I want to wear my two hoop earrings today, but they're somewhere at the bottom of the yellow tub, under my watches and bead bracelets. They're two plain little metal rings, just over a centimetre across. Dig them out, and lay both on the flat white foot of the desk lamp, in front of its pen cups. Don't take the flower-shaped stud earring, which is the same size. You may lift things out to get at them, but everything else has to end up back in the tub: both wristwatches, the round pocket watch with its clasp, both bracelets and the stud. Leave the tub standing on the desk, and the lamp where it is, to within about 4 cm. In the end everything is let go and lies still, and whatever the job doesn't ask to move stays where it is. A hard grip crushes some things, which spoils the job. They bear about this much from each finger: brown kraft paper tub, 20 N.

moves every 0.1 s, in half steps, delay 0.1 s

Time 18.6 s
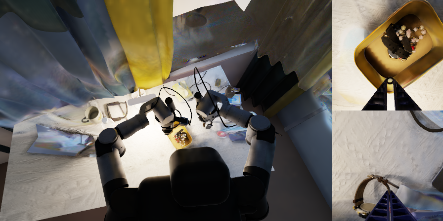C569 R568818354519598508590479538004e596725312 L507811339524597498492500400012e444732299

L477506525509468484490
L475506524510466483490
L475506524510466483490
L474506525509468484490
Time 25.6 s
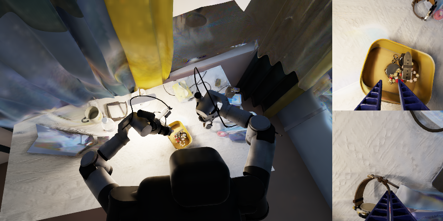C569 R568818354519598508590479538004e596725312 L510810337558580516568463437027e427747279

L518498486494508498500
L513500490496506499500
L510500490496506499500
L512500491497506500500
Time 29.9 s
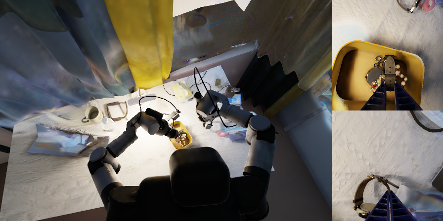C569 R568818354519598508590479538004e596725312 L519814332560580504562457434014e435749284

L504484501503514530490
L512474504505520534490
L506478505504518535490
L500484507505516536490
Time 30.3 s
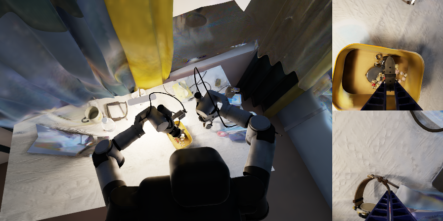C569 R568818354519598508590479538004e596725312 L520811332543590501563471428014e442744291

L496488509505516536490
L490490513504518535490
L486492515504516535490
L475498521504512528490
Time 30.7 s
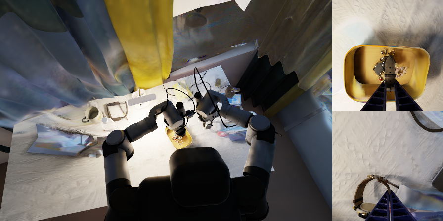C569 R568818354519598508590479538004e596725312 L519809333518598499559488420014e454737299

L469502522503508520490
L472502517500504513490
L483502510
L483502510
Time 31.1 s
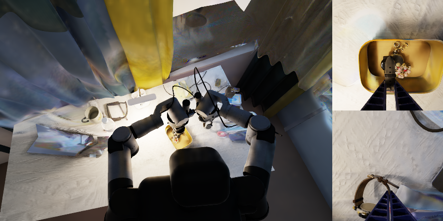C569 R568818354519598508590479538004e596725312 L514809337507600500555496417014e459733302

L480504510
L484504508
L488502506
L491502506
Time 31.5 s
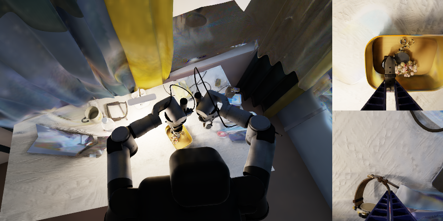C569 R568818354519598508590479538004e596725312 L511810338506600500555497416014e458733302

L491502506
L491502506
L490502507
L492500504
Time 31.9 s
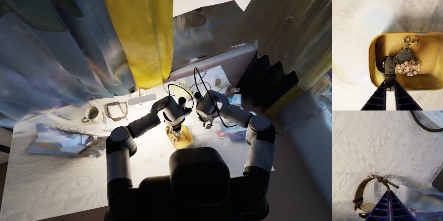C569 R568818354519598508590479538004e596725312 L509810339506600500555497416014e457733302

L496500502
hold
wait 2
L500504500
L497508500
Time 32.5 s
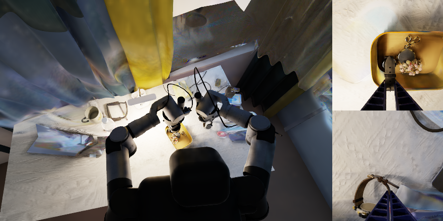C569 R568818354519598508590479538004e596725312 L508811340506600500555497417014e457733301

L496510502
L496510502
L496510502
L496512502
